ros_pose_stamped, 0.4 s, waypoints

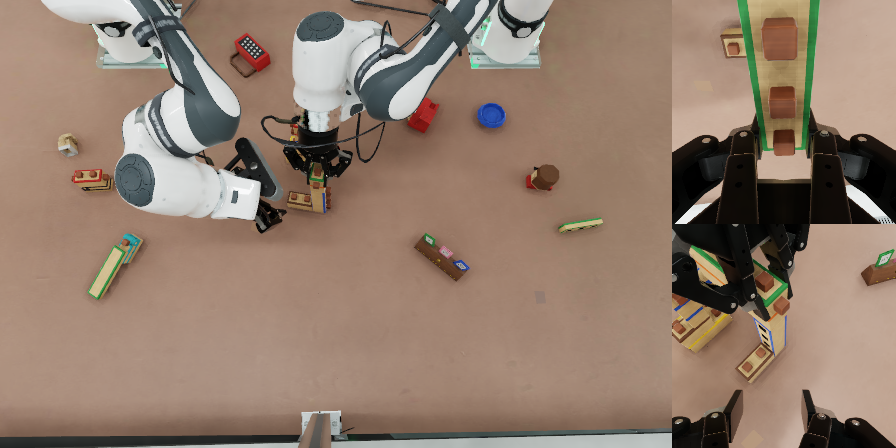R 550 -92 189, -25 44 -87, 87 49 0, 52. L 495 -4 183, 27 -3 -96, 22 97 3, 33. Camera 885 16 1050, -32 2 -95, 1 100 2
right_pose: {position: {x: 0.5498, y: -0.0924, z: 0.1892}, orientation: {x: -0.488, y: -0.834, z: -0.130, w: 0.225}}
right_gripper: {position: 0.0519}
left_pose: {position: {x: 0.4948, y: -0.0038, z: 0.1830}, orientation: {x: 0.112, y: 0.984, z: 0.000, w: 0.139}}
left_gripper: {position: 0.0325}

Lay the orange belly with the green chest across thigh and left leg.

right_pose: {position: {x: 0.5499, y: -0.0923, z: 0.1893}, orientation: {x: -0.488, y: -0.833, z: -0.129, w: 0.224}}
right_gripper: {position: 0.0512}
left_pose: {position: {x: 0.4743, y: 0.0035, z: 0.1948}, orientation: {x: 0.112, y: 0.984, z: -0.016, w: 0.137}}
left_gripper: {position: 0.0000}
